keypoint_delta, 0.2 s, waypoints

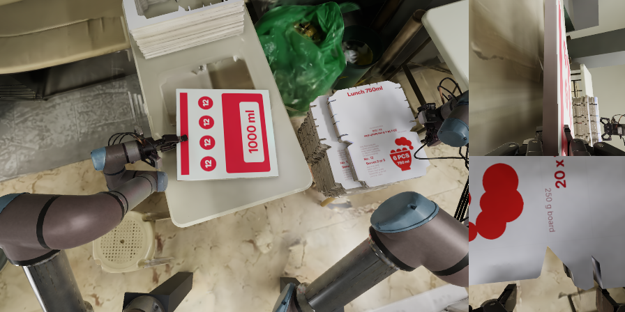R 679 978 358, 0 100 2, -7 -2 100, 88. L -226 965 328, 86 37 35, 37 -93 5, 24. Camera 1036, -3 96 26, 100 3 0

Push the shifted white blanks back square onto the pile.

R491512506501499493499502502 L505515500485539499500493501
